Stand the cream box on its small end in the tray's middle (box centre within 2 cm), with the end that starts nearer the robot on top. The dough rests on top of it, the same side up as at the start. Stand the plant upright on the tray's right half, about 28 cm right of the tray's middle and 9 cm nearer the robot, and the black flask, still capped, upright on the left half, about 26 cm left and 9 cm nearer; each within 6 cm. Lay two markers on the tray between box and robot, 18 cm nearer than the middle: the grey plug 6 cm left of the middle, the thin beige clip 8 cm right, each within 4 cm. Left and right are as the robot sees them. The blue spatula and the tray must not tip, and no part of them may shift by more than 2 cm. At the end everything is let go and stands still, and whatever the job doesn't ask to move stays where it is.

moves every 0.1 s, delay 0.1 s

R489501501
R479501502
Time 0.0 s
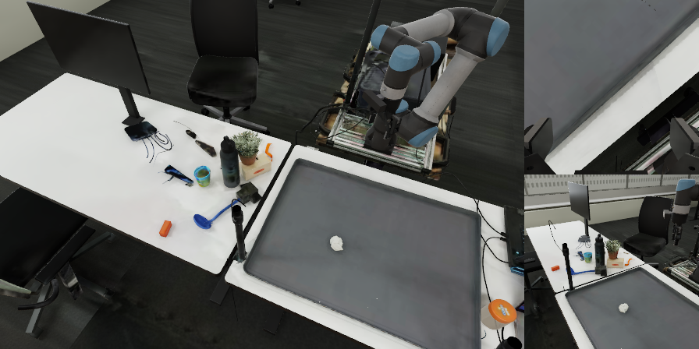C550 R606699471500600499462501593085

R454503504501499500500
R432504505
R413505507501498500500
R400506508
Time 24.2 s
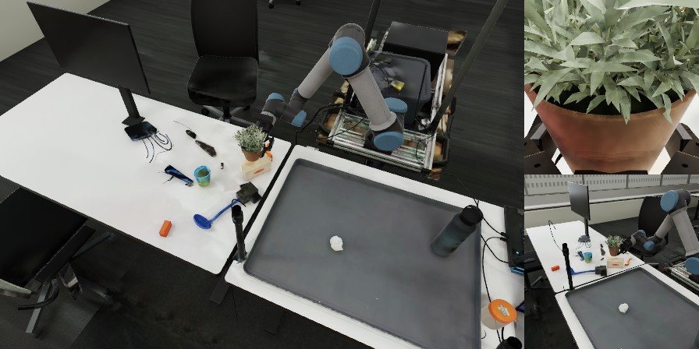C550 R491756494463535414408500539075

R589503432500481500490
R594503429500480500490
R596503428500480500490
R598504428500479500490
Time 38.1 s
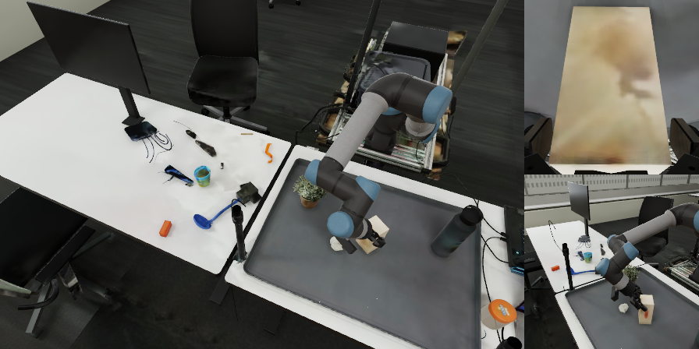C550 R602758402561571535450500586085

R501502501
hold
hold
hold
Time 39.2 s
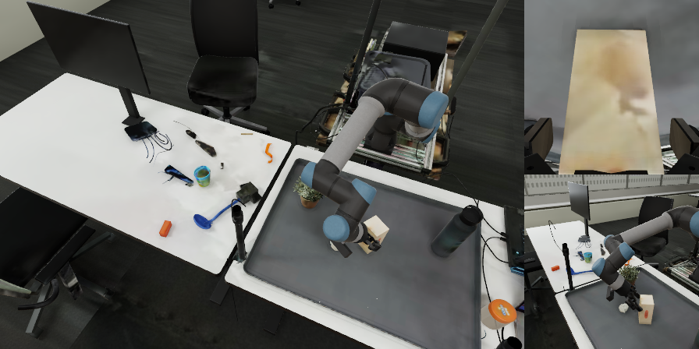C550 R595758398558573535448500585085

R448512493483455517492
R455516501481446518492
R460518505478442516488
R463517507476440514489
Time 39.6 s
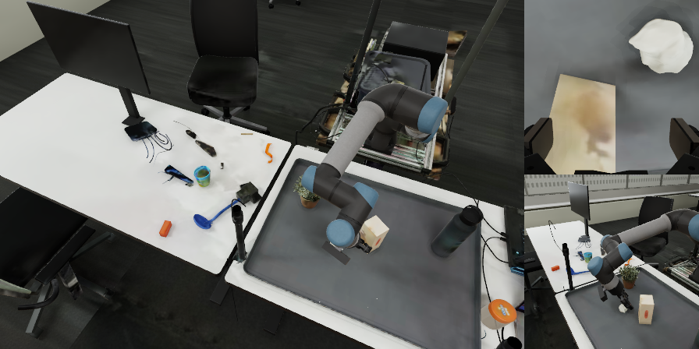C550 R582761395535584541423502564081

R468515507477445511493
R472513507479450508494
R479508505483461506500
R484505504487470504500
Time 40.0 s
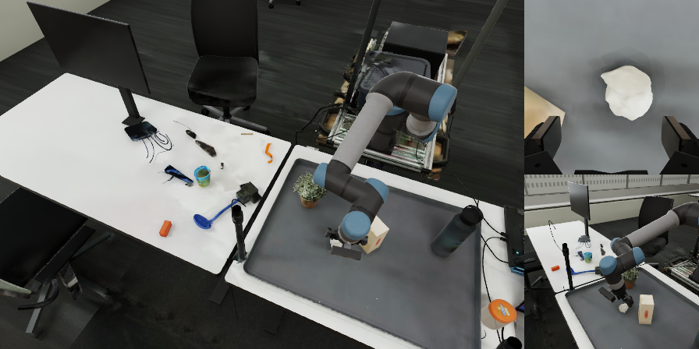C550 R574766397509594534403502522072

R489501502491481502500
R492499501495489502500
R495498501497494501500
R496497500498497501500
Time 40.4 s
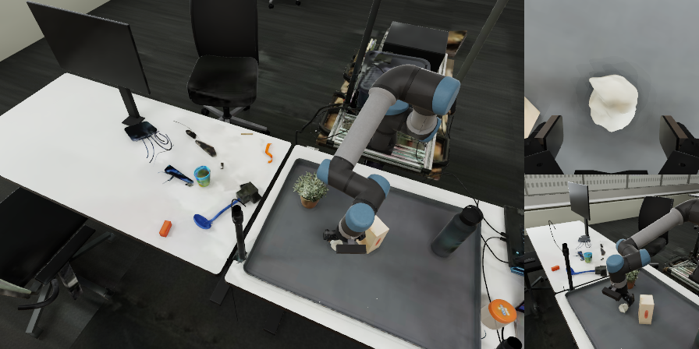C550 R572768398501596527400501503071

R497496500
R497496500
R498496500
R498497500
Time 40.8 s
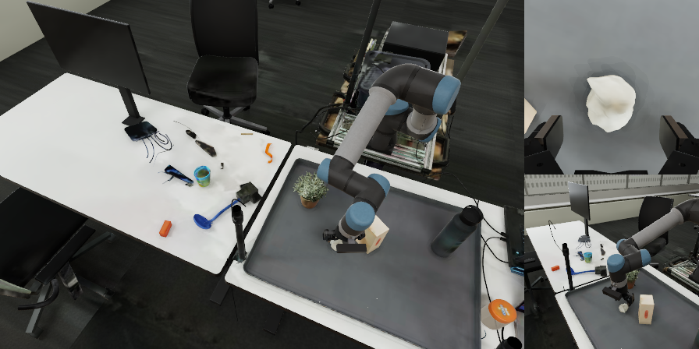C550 R571767398500597526400500501071

R499498500
hold
hold
hold
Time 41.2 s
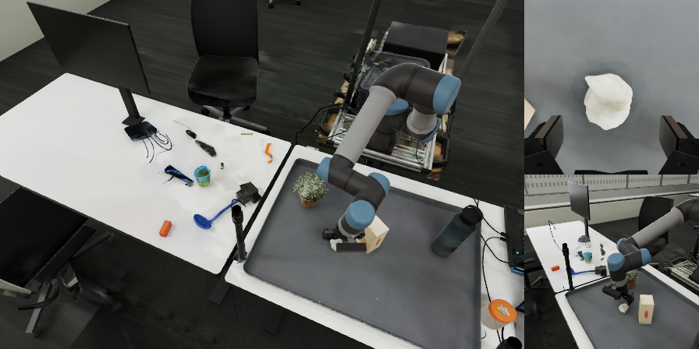C550 R571767398500597526400500501071

hold
R502511502501498500500
R503521504501496500500
R502531507501496500500
R502539509500497500500
R502538508
R502534508
